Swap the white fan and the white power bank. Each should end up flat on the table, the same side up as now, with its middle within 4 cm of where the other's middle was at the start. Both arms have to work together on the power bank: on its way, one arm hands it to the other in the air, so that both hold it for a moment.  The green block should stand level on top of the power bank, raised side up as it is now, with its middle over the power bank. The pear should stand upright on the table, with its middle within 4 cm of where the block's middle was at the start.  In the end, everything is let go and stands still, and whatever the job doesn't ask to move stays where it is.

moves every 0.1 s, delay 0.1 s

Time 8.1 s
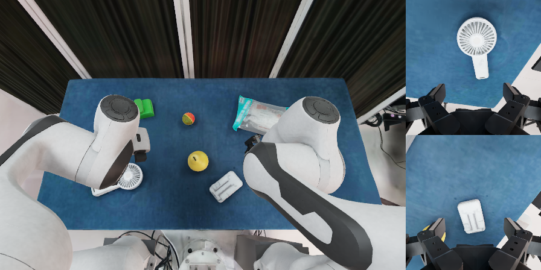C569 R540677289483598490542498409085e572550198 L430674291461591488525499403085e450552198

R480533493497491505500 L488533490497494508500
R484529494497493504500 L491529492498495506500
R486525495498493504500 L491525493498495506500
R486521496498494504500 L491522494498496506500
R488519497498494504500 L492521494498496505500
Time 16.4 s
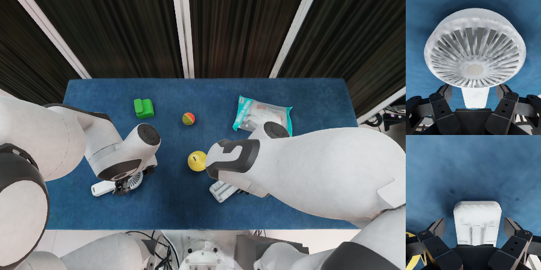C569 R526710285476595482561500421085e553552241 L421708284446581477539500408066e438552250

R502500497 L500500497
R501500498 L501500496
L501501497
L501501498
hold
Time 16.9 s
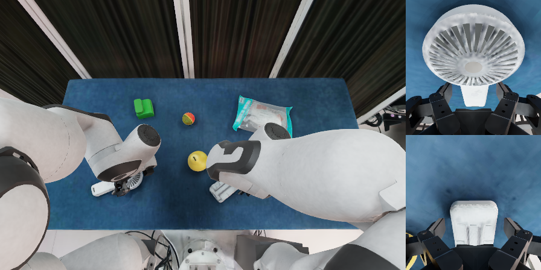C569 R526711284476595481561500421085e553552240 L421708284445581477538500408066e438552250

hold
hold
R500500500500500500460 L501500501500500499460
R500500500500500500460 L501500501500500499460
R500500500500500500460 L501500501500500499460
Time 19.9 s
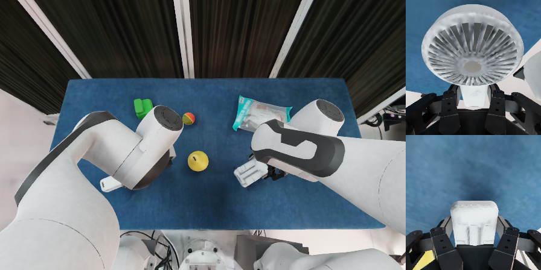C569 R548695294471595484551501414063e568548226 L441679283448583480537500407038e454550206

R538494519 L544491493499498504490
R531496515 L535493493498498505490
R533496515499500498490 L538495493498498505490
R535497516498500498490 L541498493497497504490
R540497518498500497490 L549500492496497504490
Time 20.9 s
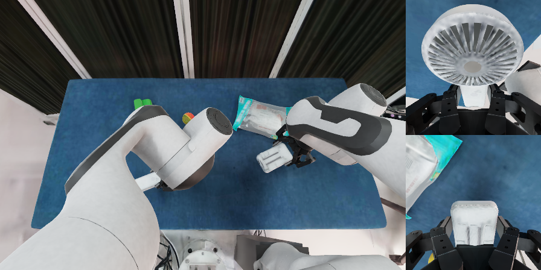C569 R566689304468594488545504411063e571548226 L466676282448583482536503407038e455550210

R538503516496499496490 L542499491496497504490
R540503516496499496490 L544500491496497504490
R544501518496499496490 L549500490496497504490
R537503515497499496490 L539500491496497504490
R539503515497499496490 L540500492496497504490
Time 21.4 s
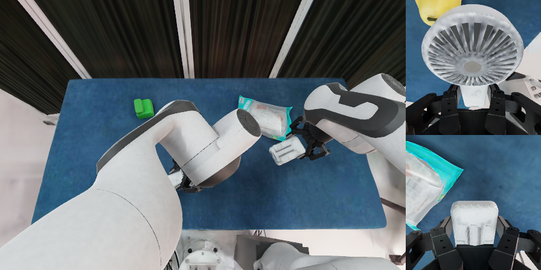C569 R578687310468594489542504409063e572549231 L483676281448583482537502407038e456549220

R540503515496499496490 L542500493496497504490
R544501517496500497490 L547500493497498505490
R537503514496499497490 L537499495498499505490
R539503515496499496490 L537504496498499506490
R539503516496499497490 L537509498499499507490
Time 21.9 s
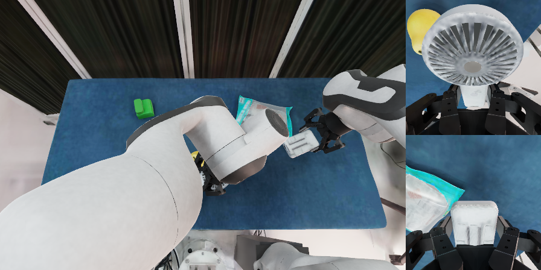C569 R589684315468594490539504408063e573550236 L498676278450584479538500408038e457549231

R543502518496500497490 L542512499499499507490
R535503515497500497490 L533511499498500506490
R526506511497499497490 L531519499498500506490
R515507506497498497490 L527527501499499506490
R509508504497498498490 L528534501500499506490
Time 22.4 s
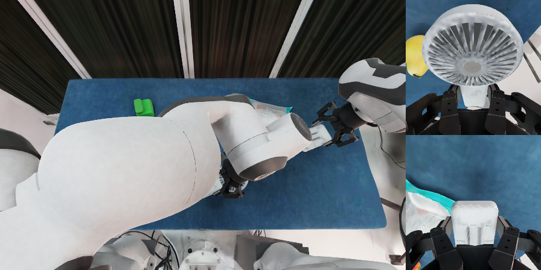C569 R599683319468594490537503407063e574551241 L511680277450584478538499408038e459553246

R507507503497498498490 L525543501500499506490
R507506503497498498490 L520548502500499506490
R507506503498498498490 L515548503500499505490
R506505502498498498490 L510540504500499505490
R504503501 L506534505501500505490
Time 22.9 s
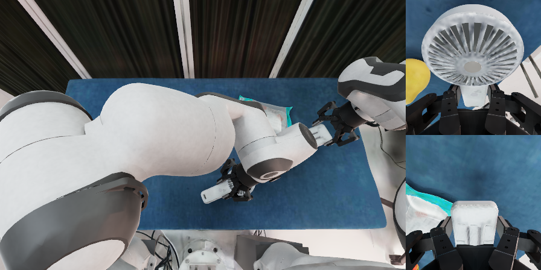C569 R600684320469594488538501408063e573552243 L518693275449582476538498408038e464561262

R502501500 L504528506502500504490
L503524507503500504490
R500498498 L502520506504500504490
R499497498 L501518506504500505490
R499497498 L501517505504501505490
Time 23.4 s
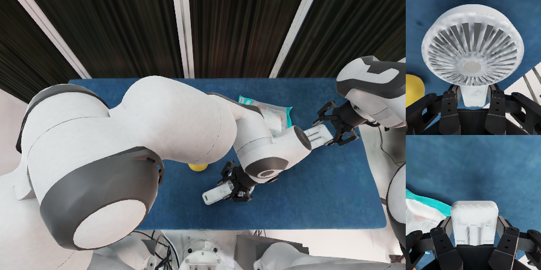C569 R601686320470595487539499408063e573553246 L519701276449582475539496408038e467566268

R498497499 L501518505504501505490
R498497499 L502519505504501504490
R498497499 L501520505503500504490
R498497499 L501518505503500504490
R498497499 L501515505503500504490
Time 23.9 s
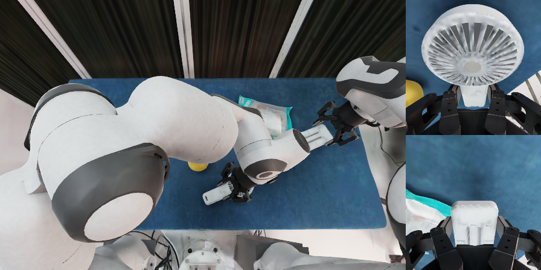C569 R601686320471595486540499408063e573553246 L519704276449582475539496408038e468568270

R498498499 L501513505504500505490
R499499498 L501511505504501505490
R499500498 L501510505504501505490
R499501498 L500509505504501504490
R499501498 L500508503503500504490
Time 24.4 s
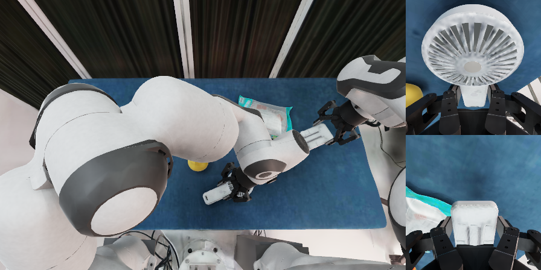C569 R601685320470595487540500408063e573552245 L519706276448582476539498408038e469569271

R499501498 L499505502501500504490
L498502502
L499499502
L499498502
L499498501
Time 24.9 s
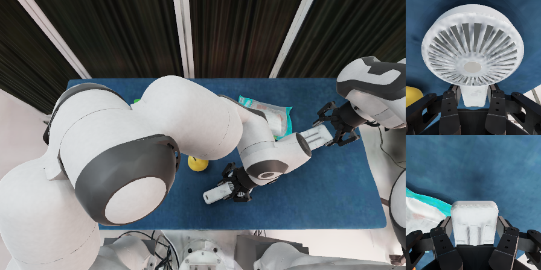C569 R601685319470594487539499408063e573552244 L519708277445580477539500408038e470572273

L498498499
L499498499
L499498499
L499498499
L499498499
L499498499
L499498499
L499498499
L499498499
L499498499
L499498499
L499498499
L499498499
L499498499
L498498500500500499540
L499499500500500499540
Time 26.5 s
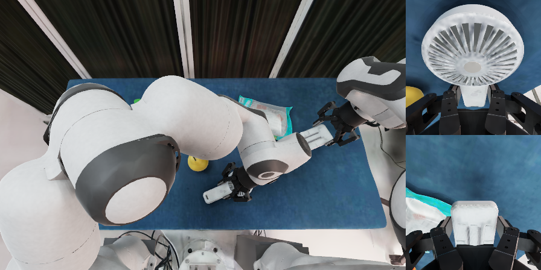C569 R601685320470595487539500408063e573552244 L519708277445580478539501408038e470572273

L499499500500500499540
L500500500500500499539
L500501499499500499527
L501502499499499499515
L501503499
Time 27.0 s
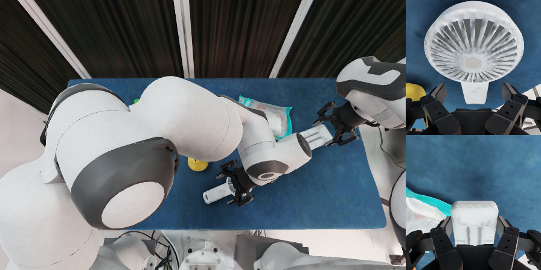C569 R601685320470595487539500408063e573552244 L519707277445580479538502408083e470571272

L501503499
L501503499
L501502499
L501502499
L501501499
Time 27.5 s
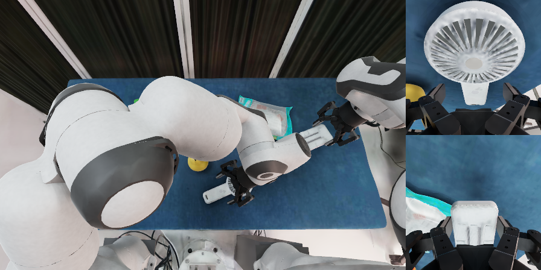C569 R601685320470595487539500408063e573552244 L519707277445581478539501408085e470571273

L501501498
L501501498
R486499498500501500490 L501489499500501499500
R471498496500502500490 L501477499500501498500
R458496494 L500469501502502494500
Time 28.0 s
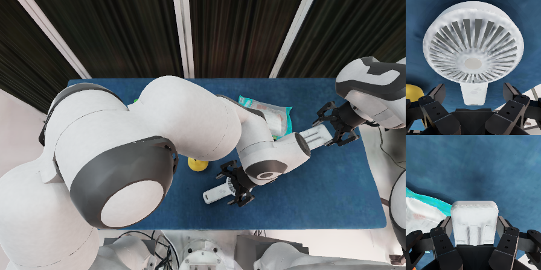C569 R599685320471595487539499408063e573552244 L519707277446581477539500408085e469570272

R450493492501502500490 L496464504504503490500
R449491491501503501490 L492463506506504488500
R449491490502503501490 L486465508507504487500
R451491489502503501490 L482467509508504487500
R452492489501503501490 L481469510508504487500
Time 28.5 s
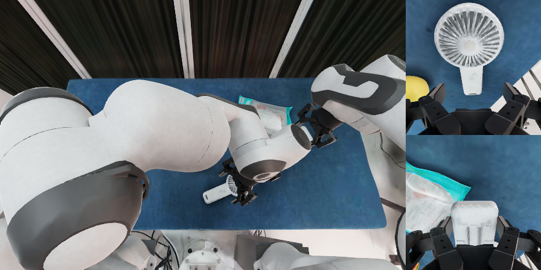C569 R582684318471595487536498407063e571550237 L521697277458588479538496407085e463561261

R452492490501503501490 L479471511509504488500
R451492491501503501490 L478472513509505488500
R452493491501503501490 L477473514509505488500
R451493491501504502490 L475473516510505488500
R450493492502504502490 L473474518510504488500
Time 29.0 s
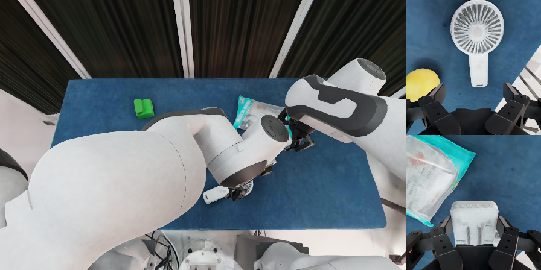C569 R565683314472595488533498406063e570548230 L516688281476596484534493406085e457551239

R450493492502504503490 L473474519510504488500
R448492492502505504490 L473475520510504488500
R447492492501505504490 L474476518509505487500
R448492493501505504490 L477478515509505487500
R448492493501505504490 L478478514508505487500
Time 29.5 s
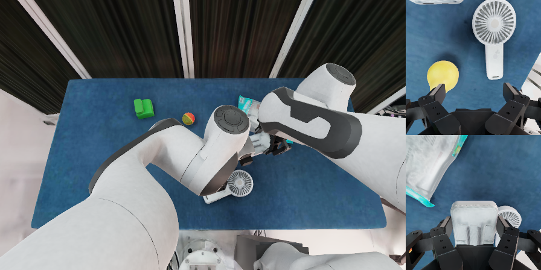C569 R547681312472596489530498405063e568548225 L507681288493599493531495405085e454549216

R448493493501505504490 L479479513507505487500
R449493492501505504490 L481479512507505487500
R448493492500505504490 L482479512506505486500
R448493492500505504490 L483479511506504486500
R451493493500504504490 L484480510506504486500
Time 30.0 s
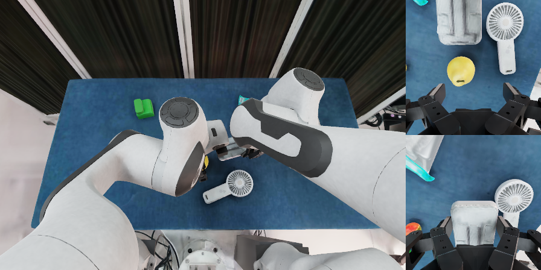C569 R529680309472596491526499404063e566547223 L497675295510600500527498404085e449550206

R463494495500504504490 L490483506505504490500
R468494496500504504490 L493485503504504491500
R472495497500504504490 L496487502503504492500
R474495498500503504490 L498487502503504492500
R475495498500503504490 L498489501503504493500
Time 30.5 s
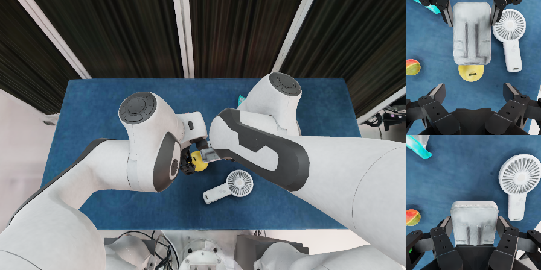C569 R518679307472596492524499403063e564547222 L491671300522597504525499403085e444550202

R477495498499503504490 L499490500503503494500
R479495499499503504490 L501490499502503495500
R480495500499503504490 L502491499502503495500
R481495501499502504490 L503491499502503495500
R481495501499502504490 L502491498502503495500e496503489
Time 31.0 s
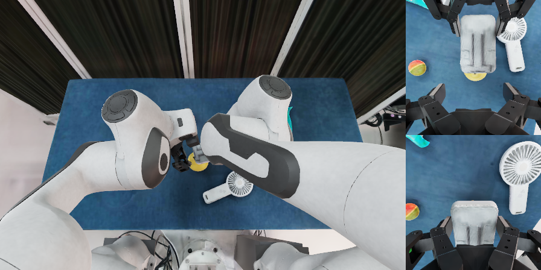C569 R513678306472596493523500403063e563547222 L489669302527596506524500403085e442550201

R481495501499502504490 L502491498502503496500e497503489
R483496502499502504490 L502492497502503497500
R486497502499502504490 L502493497501503498500
R488497503499502504490 L503494497
R489497503499502504490 L503494497
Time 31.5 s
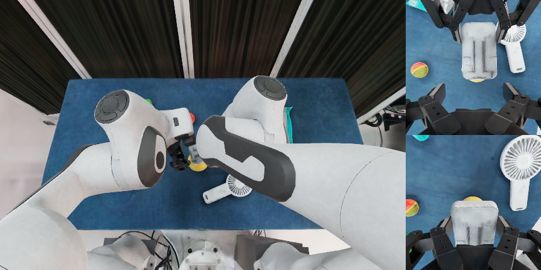C569 R510678305472596493523500403063e563547222 L488668302530595507523500403085e442551200

R490497503499502504490 L503494497
R490497503499502504490 L503495496
R491498503499501503490 L503496496
R494499502 L502497497
R497501501 L501499498
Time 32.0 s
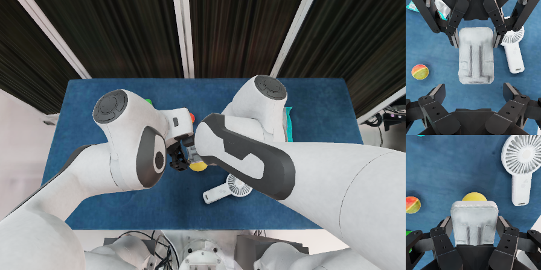C569 R508677306469595494520500402063e563547222 L489667302531595507521501402085e442551198

R500502501 L501500498
R501503500
R501503501 L501501499
R501503501
hold
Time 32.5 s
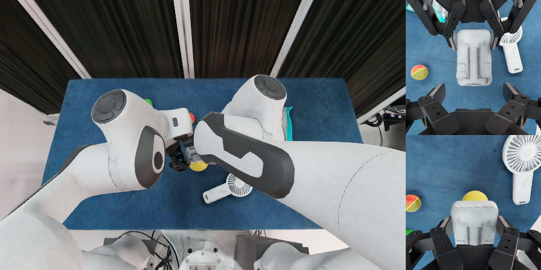C569 R507677306468595493521500402063e563547222 L489666301532595507521500402085e441551198

hold
hold
hold
R500498499
hold
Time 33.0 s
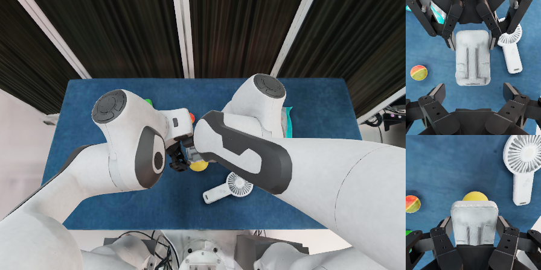C569 R508677306468595493521500402063e562548223 L489666301532595507520500402085e441551198

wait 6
L508508503
L515513504
L518517505
L518521506
L516523507
L514521507
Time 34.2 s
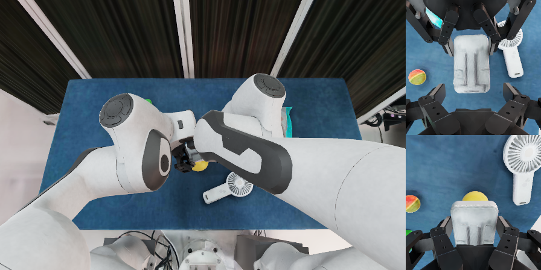C569 R507677306468595493521499402063e562547223 L492669301532594508521501402085e441550201

L513517508
L512515508
L512513508
L512513508
L512514508
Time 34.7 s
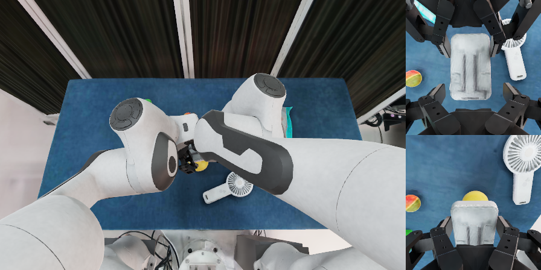C569 R507677306468595493521500402063e563547223 L494674301532595507522500402085e442549207

L511512508
R501501499 L510510508
R501501499 L509507507
R501501499 L509506507
R501501499 L508505507
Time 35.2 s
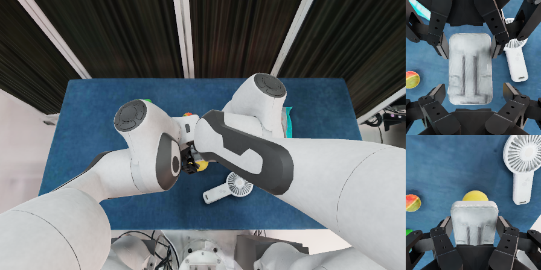C569 R507677306468594493521500402063e563547223 L495676302531595507522500402085e443548210

L508505507
L507505506
L505504505
L502503503
L499501502
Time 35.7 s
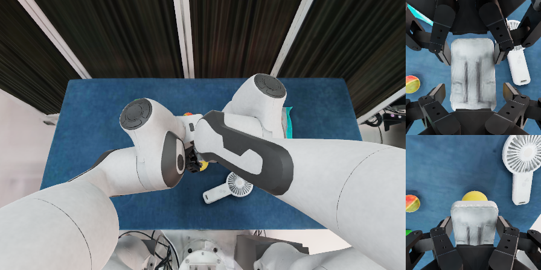C569 R508677306468595492521499402063e563547223 L497677303532595507521500402085e445548213

L497499501
L497498500
L497497500
L498497499
L499497499
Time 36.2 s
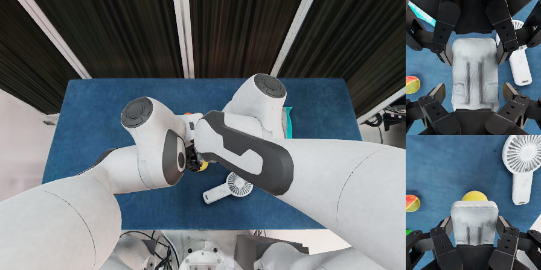C569 R508677306468595493521499402063e563547223 L497678304532595507521500402085e445548215

L499497498
L499497498
L499497498
L499497499
L499497498
L499498498
L499499498
L499500497
L498501497
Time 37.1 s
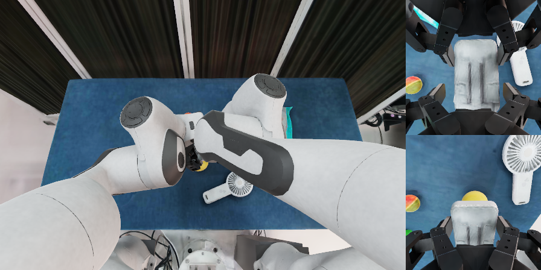C569 R508677306468595493521499402063e563547223 L498677304532595507521501402085e445548214

L498501497
L498501498
hold
hold
hold
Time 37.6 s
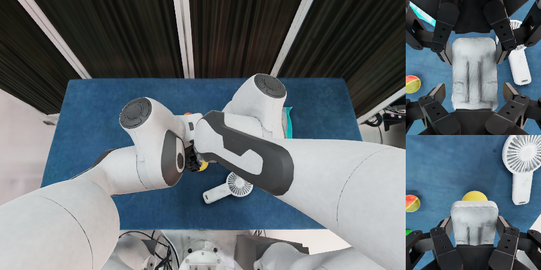C569 R508677306468595493521499402063e563547223 L497677303532595507521500402085e445548214

hold
L500500500500499500460
L500500500500499500460
L500500500500499500460
L500500500500499500460
L500500500500499500460
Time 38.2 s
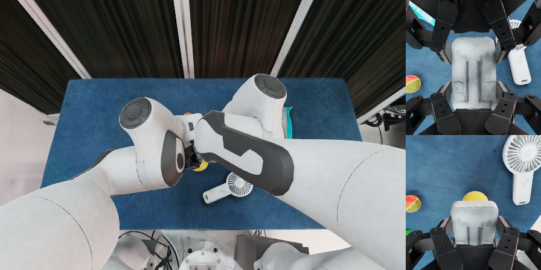C569 R508677306468595493521500402063e563547223 L497677303532595507521500402063e445548214

L500500500500499500460
L500500500500499500460
hold
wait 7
R500500500500500500522
R500500500500500500522
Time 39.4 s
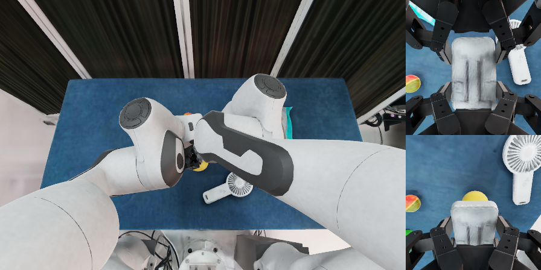C569 R508677306468595493521500402063e563547223 L497677303532595507521500402063e445548214

R500500500500500500522
R500500500500500500517
R501501500500500500506 L501500501
L502499502
L502499502
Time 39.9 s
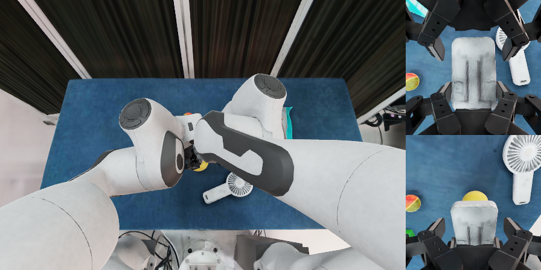C569 R507677306468595493521500402085e563547223 L497677303531595507523499403063e445548213

L502499502
L501499502
L501499501
hold
hold
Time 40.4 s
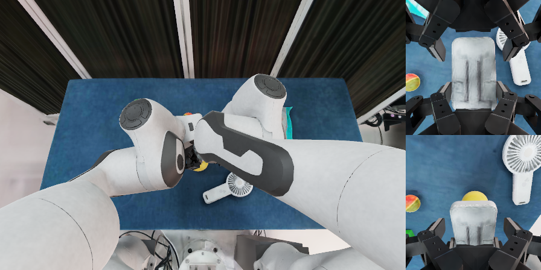C569 R508677306468595493521500402085e563547223 L497677303531595507522500403063e445548213

R501498501 L487497498
R502495501 L472494495
R502494501 L470494494
R502492501 L459496494499501500490
R503490500 L453499494
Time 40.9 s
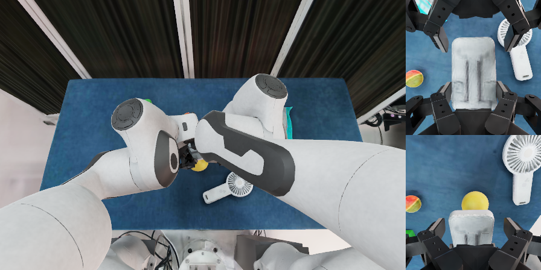C569 R508677306468595493521500402085e563547222 L492676304532594508521501402063e444548211

R503489499 L447502495499503501490
R503491498 L458503495498503501490
R503489498 L458506494498504501490
R503488498 L457508494498505501490
R504487499 L452511494498505501490
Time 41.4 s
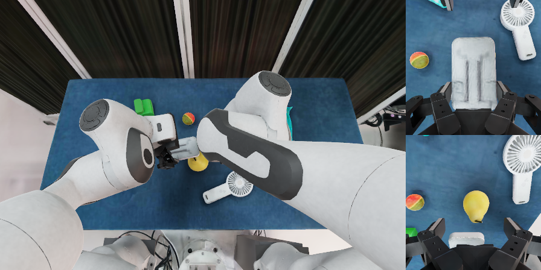C569 R509674306468594494521501402085e564547220 L478677304533594509519502402063e442549207

R503489499 L460509494497504501490
R501491499499501499500 L459509492497504501490
R499494498499502498500 L458509490497505501490
R497496497499503498500 L452511489497505501490
R497497497499502498500 L461509489496504500490e503499504
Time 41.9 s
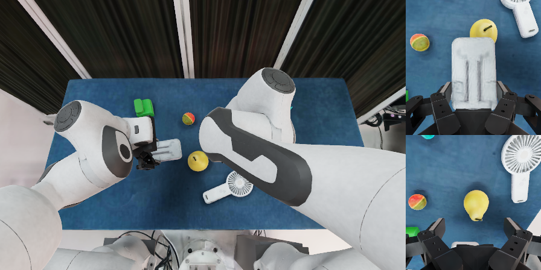C569 R509671307468595495519501402085e565547218 L463679304533594507514503401063e441549207

R495500496499503498500 L460510488497504500490e504499504
R493504496499503498500 L458511486497504500490
R492506496500504498500 L453513485497505501490
R493506498500503498500 L462511486496504500490
R492509498500503498500 L461512484496504500490
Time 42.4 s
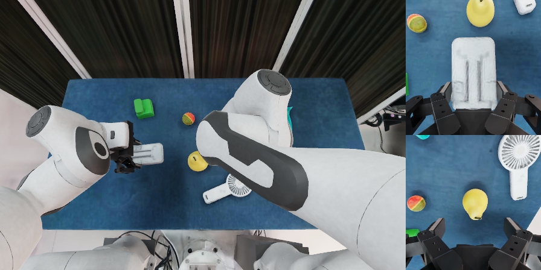C569 R508672306469595495515500401085e565547218 L449682301533594507510504401063e442549207

R491511499500504498500 L459513483496504500490
R489513499500505498500 L454515480496505500490
R489512499500504498500 L463515482495504500490
R488514500500503498500 L463519480495504500490
R486516500500504498500 L463523477495505500490
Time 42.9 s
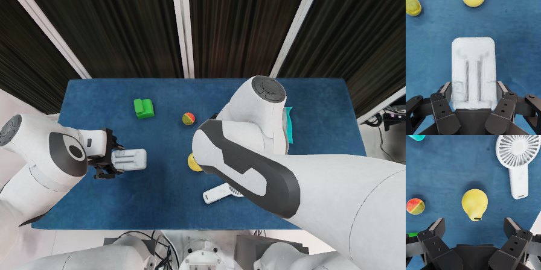C569 R507674305471596497511500401085e564547218 L435683298534594507506505400063e441549208

R485517500499504498500 L459527474494506500490
R486516500499503499500 L466524477494504500490
R485516500499504499500 L470532479495504500490
R485516500499504499500 L474538481495505500490
R484516499499505499500 L476543482495506500490
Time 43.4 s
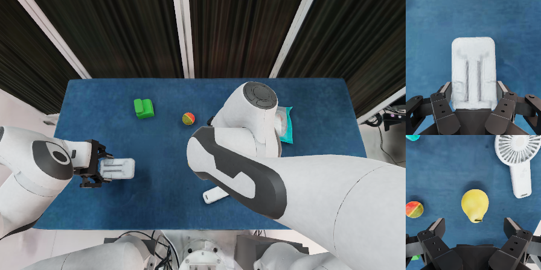C569 R505677304472596498506500400085e562547220 L425689292535594505501505400063e439548214

R485515499499504499500 L480540484495504500490
R484516499499504499500 L486538490495503500490
R484516499500504499500 L491533495496502500490
R484517499500504500500 L494530499496501500490
R485515499499504500500 L494526500496501500490
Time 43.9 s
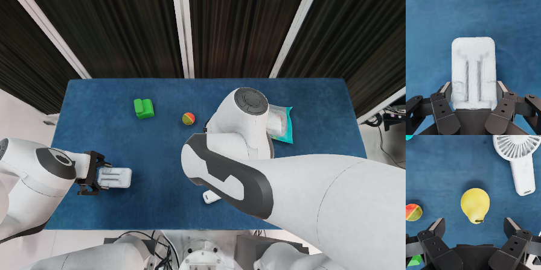C569 R503680304474597500502500400085e560548222 L421700287534594502496504400063e434548226

R485515498499504500500 L494524499496501500490
R485514499499504500500 L493522499496500500490
R485513499499504500500 L493521498497500500490
R485513498499504500500 L493520498497500500490
R485513499499504500500 L494520498497500500490
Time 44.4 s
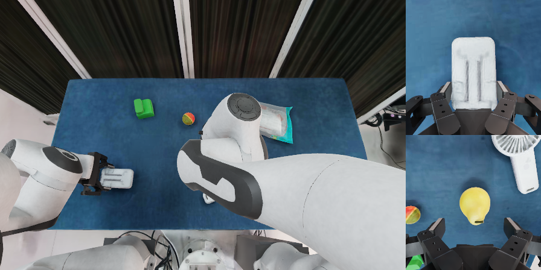C569 R501683303475597501498501400085e559548224 L421705288535594502495503400063e433548235

R486513499499503500500 L494519498496500500490
R487511499 L494516498496500500490
R489509500 L495514498496500500490
R489508500 L495512498497499500490
R489507501 L495511498
